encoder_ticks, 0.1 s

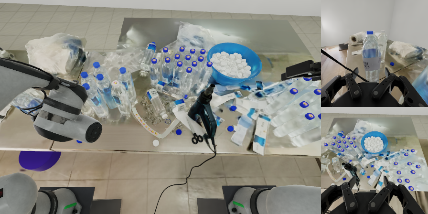R joints -6 -62 -5 -160 1 123 -9, 346 -436 375, 44 1 -90, -1 -100 -2, 90. L joints 27 -2 -48 -166 88 115 -163, 365 480 126, 42 83 -38, 89 -45 1, 90. Camera 40 -20 727, 51 0 -86, -1 -100 0
1983,1338,1991,225,2055,3450,1949,90,2357,2022,1503,162,3053,3359,188,90

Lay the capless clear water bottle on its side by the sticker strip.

1983,1338,1991,225,2055,3450,1949,90,2382,2070,1527,179,3105,3342,178,90
